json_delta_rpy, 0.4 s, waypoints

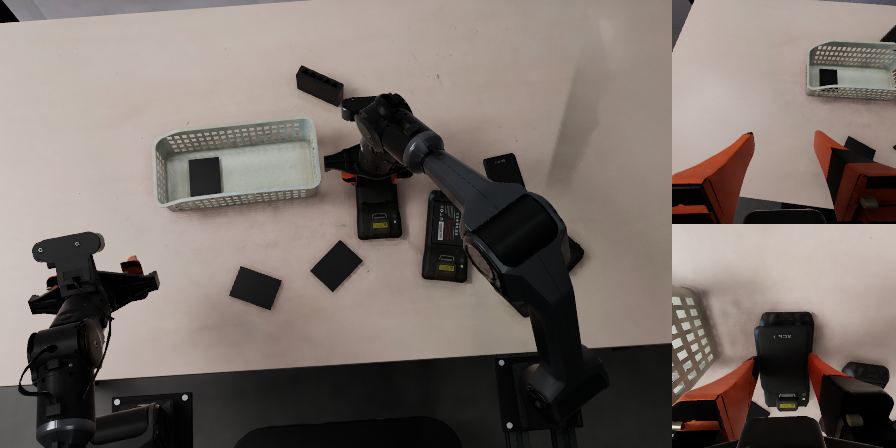R 367 -84 43, -1 0 -100, -3 -100 0, 59. L 222 318 167, 57 6 -82, 10 -100 0, 71. Camera 2 17 1105, 26 -3 -96, -10 -99 0

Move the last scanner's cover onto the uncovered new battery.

{"right": {"position": {"x": -2.2, "y": -5.9, "z": -12.0}, "rotation": {"roll": 0.5, "pitch": -0.5, "yaw": -1.5}, "grip": 0.39}, "left": {"position": {"x": 0.0, "y": 0.0, "z": 0.1}, "grip": 0.72}}
